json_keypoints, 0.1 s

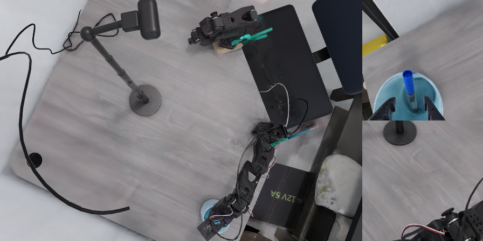R 276 186 157, 54 34 -77, 37 -92 -15, 24. Camera 286 -101 1051, -3 -6 -100, -94 34 0
{"arm": {"points": [210.9, 144.9, 249.6, 267.6, 206.4, 160.8, 283.7, 165.9, 153.9]}}

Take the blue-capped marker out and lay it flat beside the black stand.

{"arm": {"points": [208.8, 153.0, 252.3, 266.4, 216.4, 165.5, 283.8, 176.4, 159.0]}}
